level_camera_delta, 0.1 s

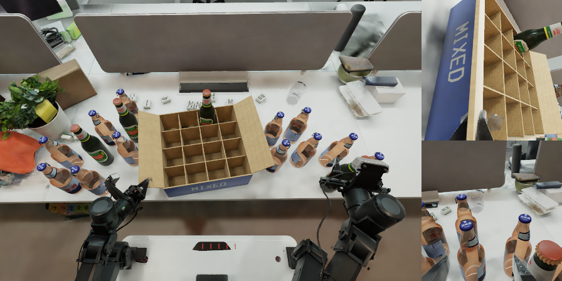R 401 600 254, 18 22 96, 98 -2 -19, 56. L -227 740 243, 40 37 84, 56 -82 10, 4. Camera 896, 0 87 48, 100 0 0

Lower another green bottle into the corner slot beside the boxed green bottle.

R518509486496509504501 L500500500500500500496
